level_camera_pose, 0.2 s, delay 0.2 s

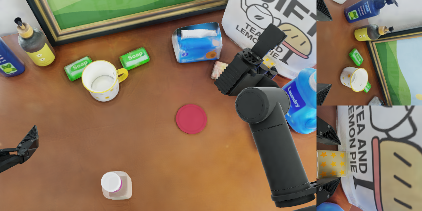R 307 823 407, 51 71 49, 70 0 -72, 64. L -315 667 192, 19 59 79, 98 -2 -22, 108. Camera 878, 0 95 32, 100 0 0
R577706352551571549570500428064 L421667298519559579598498478108

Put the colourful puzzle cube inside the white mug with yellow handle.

R577705352551571549570500428038
